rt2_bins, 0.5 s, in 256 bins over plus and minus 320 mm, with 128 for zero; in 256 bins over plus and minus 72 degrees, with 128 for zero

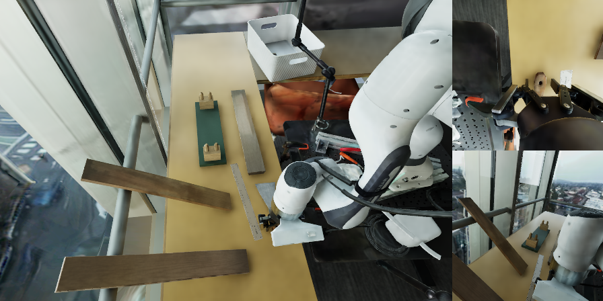R 407 210 12, -1 0 -100, 99 15 -1, 62. Camera 569 499 827, 2 -60 -80, -100 -3 0

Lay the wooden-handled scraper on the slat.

0 128 128 129 128 128 128 254
